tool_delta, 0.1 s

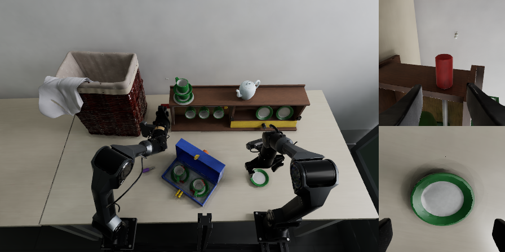R 285 929 377, 4 98 -18, 97 1 25, 99. L -138 831 625, 2 30 95, 0 -95 31, 43. Camera 998, -2 83 55, 100 3 0

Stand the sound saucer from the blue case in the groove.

R501500527500502501501 L500500500500500500501
